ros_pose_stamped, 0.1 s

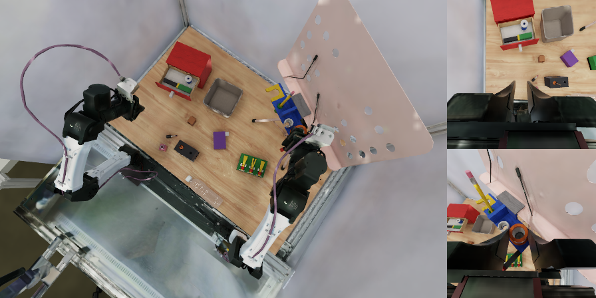R 453 -217 422, 91 29 -30, 29 -96 -2, 41. L 215 329 289, 75 0 -66, 1 -100 0, 25. Camera 170 -107 1087, 13 8 -99, 60 -80 1
right_pose: {position: {x: 0.4532, y: -0.2169, z: 0.4224}, orientation: {x: -0.799, y: -0.113, z: -0.583, w: 0.096}}
right_gripper: {position: 0.0414}
left_pose: {position: {x: 0.2151, y: 0.3288, z: 0.2888}, orientation: {x: -0.912, y: -0.003, z: -0.411, w: 0.001}}
left_gripper: {position: 0.0248}

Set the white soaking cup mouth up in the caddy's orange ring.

right_pose: {position: {x: 0.4525, y: -0.2162, z: 0.4329}, orientation: {x: -0.781, y: -0.110, z: -0.608, w: 0.093}}
right_gripper: {position: 0.0000}
left_pose: {position: {x: 0.2152, y: 0.3287, z: 0.2887}, orientation: {x: -0.912, y: -0.003, z: -0.411, w: 0.001}}
left_gripper: {position: 0.0251}
